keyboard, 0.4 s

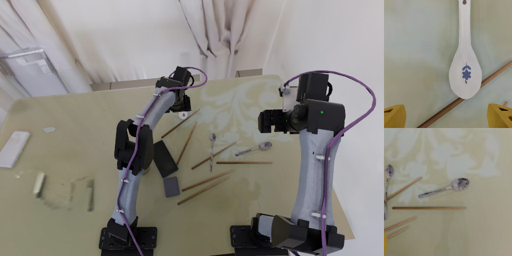R 254 611 376, 0 88 48, 100 0 1, 93. L -84 826 590, -4 93 35, 100 1 10, 60. Camera 915, -2 86 51, 100 2 0

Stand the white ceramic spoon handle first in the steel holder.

L> d7 f8 w6 x1
